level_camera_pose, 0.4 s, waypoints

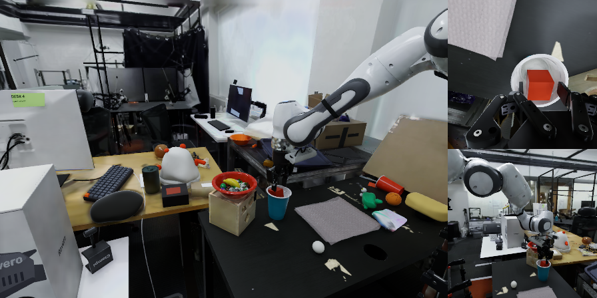R 230 454 784, 1 100 -2, -82 0 -58, 59. Camera 597, 0 35 94, 100 0 0
R557613446501600498418500442059

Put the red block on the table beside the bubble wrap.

R557620447500600500417500445059
